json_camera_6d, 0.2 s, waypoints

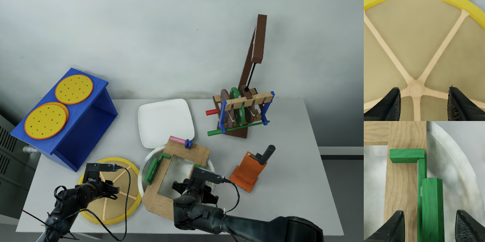R 54 214 816, 21 -5 98, 93 30 -19, 38. L -272 228 864, 5 10 99, 100 5 -6, 35. Camera 944, -2 -51 -86
{"right": {"position": [0.054, 0.214, 0.816], "rotation": [0.285, -0.952, -0.114, 0.935, 0.302, -0.186], "gripper": 0.038}, "left": {"position": [-0.272, 0.228, 0.864], "rotation": [0.054, -0.994, 0.093, 0.997, 0.049, -0.059], "gripper": 0.035}}

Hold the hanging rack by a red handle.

{"right": {"position": [0.056, 0.217, 0.811], "rotation": [0.293, -0.949, -0.117, 0.935, 0.310, -0.173], "gripper": 0.042}, "left": {"position": [-0.251, 0.204, 0.863], "rotation": [0.128, -0.990, 0.060, 0.985, 0.119, -0.126], "gripper": 0.036}}
